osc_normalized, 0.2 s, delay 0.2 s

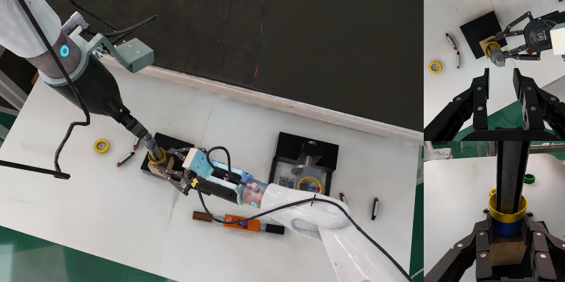R 455 179 121, 23 91 -35, 97 -23 2, 35. L 455 202 318, 5 -19 -98, -52 -85 13, 31. Camera 232 5 931, 34 7 -94, 20 -98 0

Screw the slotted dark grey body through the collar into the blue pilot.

[0.000, 0.000, 0.000, 0.000, 0.000, 0.000, 1.00, 0.007, -0.035, -0.017, 0.094, 0.013, 0.081, 0.38]
